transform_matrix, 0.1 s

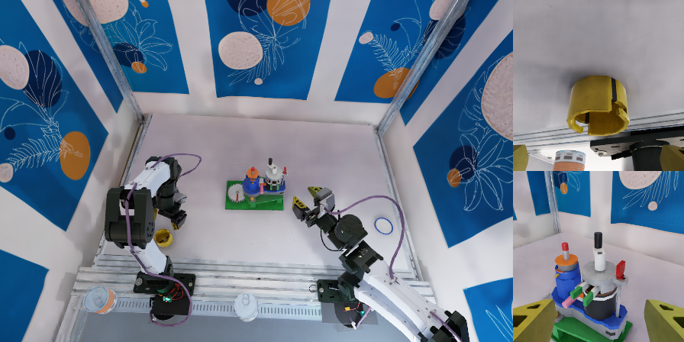R 236 -136 243, 80 59 -2, 59 -81 -1, 55. L 192 338 82, -41 16 -90, -33 -94 -2, 82. Camera -165 18 991, 55 0 -84, 4 -100 3
right matrix: 0.023 0.593 0.805 0.236 0.007 -0.805 0.593 -0.136 1.000 -0.008 -0.023 0.243; gripper: 0.055
left matrix: 0.846 -0.334 -0.415 0.192 -0.292 -0.943 0.161 0.338 -0.445 -0.015 -0.895 0.082; gripper: 0.082

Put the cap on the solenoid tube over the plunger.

right matrix: 0.025 0.593 0.805 0.236 0.008 -0.805 0.593 -0.136 1.000 -0.008 -0.025 0.243
left matrix: 0.813 -0.334 -0.477 0.177 -0.291 -0.943 0.165 0.340 -0.505 0.005 -0.863 0.078; gripper: 0.083
